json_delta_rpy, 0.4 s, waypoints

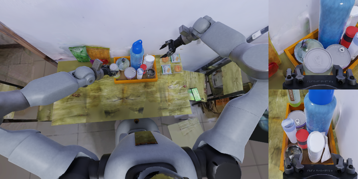R 613 -205 233, 5 57 -82, 100 -8 0, 69. L 534 148 189, 48 -42 -77, -66 -75 0, 64. Camera 160 34 957, 25 -3 -97, -8 -100 1

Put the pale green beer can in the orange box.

{"right": {"position": {"x": -0.1, "y": 0.3, "z": 0.0}}, "left": {"position": {"x": 1.6, "y": -14.2, "z": -0.3}, "rotation": {"roll": -0.5, "pitch": -0.5, "yaw": 0.5}, "grip": 0.36}}
